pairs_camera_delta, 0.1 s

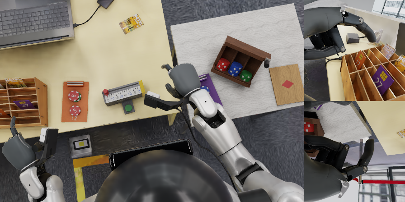R 49 -81 1136, -36 -24 90, -23 -92 -33, 54, tips 47 98 117, 43 157 125, 16 103 60, 2 115 66, -20 114 63. L -394 88 1082, -7 -57 82, 69 56 45, 94, tips 61 -65 112, 48 -190 108, 21 -111 51, 1 -118 56, -19 -119 54. Camera 1260, 0 -16 -99

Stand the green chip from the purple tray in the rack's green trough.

R: position x=+52 y=+30 z=+34 rotation rx=-7.7 ry=+7.2 rz=+1.7 grip=+1
